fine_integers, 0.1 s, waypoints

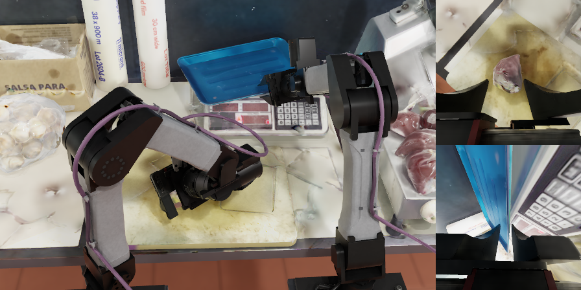R 535 -126 110, 77 19 -61, -58 -17 -80, 26. L 239 96 53, 65 49 -58, 59 -81 -1, 87. Camera -529 59 889, 74 -5 -67, -6 -100 0
53508,-12553,10953,-18466,14135,-7205,2603,23936,9599,5290,-24313,-7909,-12524,8666

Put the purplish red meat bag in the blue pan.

53218,-12634,10589,-18480,14148,-7185,0,24781,9927,5346,-24319,-7840,-12580,8620
